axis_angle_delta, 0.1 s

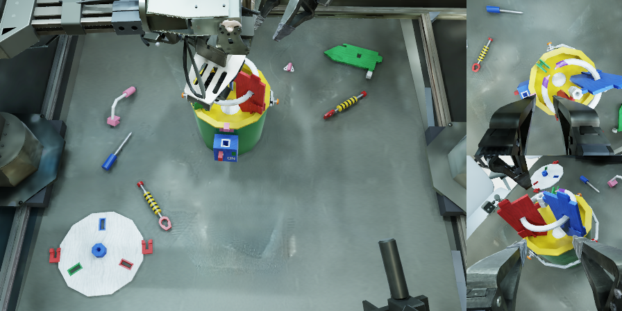R 175 -37 225, -71 56 -43, 70 63 -34, 51. L 48 45 219, 17 14 -98, 92 -39 10, 23. Camera -374 3 836, 44 2 -90, 3 -100 -1

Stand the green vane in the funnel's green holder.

right position: 0.7 -2.9 -1.6; rotation: -0.29 -0.85 0.45 10.3; gripper: 3.2
left position: -0.1 2.2 2.0; rotation: -0.02 -0.28 -0.96 11.0; gripper: 2.4
